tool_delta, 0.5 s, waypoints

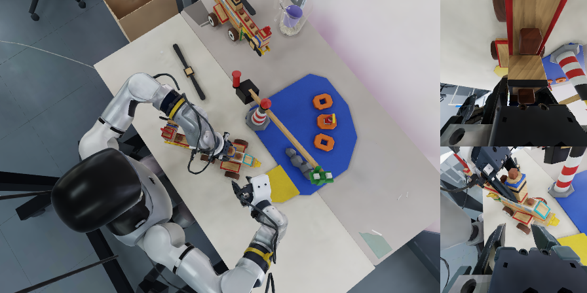R 59 753 37, -45 59 67, 89 31 32, 43. L 24 773 126, 46 88 -12, 28 -1 96, 31. Camera 900, 0 98 19, 100 0 0

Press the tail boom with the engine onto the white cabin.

R500500500500500500501 L499499501500499500512
